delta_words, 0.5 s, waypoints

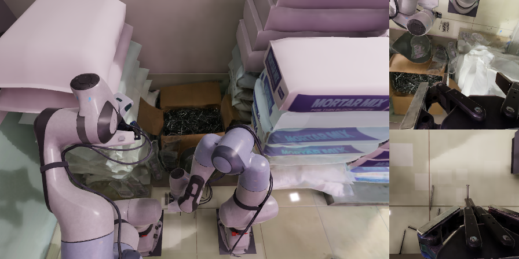R -65 1280 262, 1 96 -29, -100 -1 -6, 2. L -269 700 401, -1 100 8, -98 0 -19, 88. Camera 1379, 1 84 54, 100 -2 0

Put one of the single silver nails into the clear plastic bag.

R right 44 up 117 away 124 tipnear 1 cw 4 tipright 7 close 2 L right 0 open 1
